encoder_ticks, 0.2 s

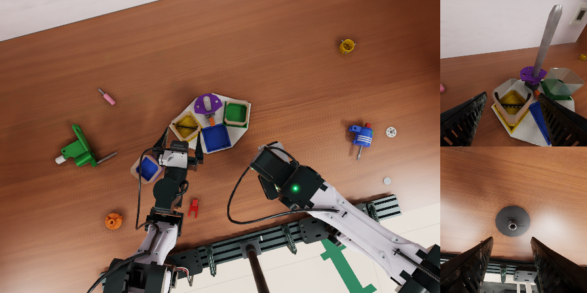R joints 37 81 48 -57 -1 28, 172 -119 70, 1 0 -100, 14 -99 0, 61. L joints -23 97 17 64 -1 -1, 353 98 99, 89 -38 -26, -39 -92 1, 83. Camera 263 22 888, 4 -1 -100, -26 -97 0
2464,2967,2591,1401,2041,2371,61,1783,3154,2236,2778,2042,2042,83

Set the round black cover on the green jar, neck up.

2465,2970,2586,1404,2039,2372,59,1787,3152,2236,2774,2047,2042,83
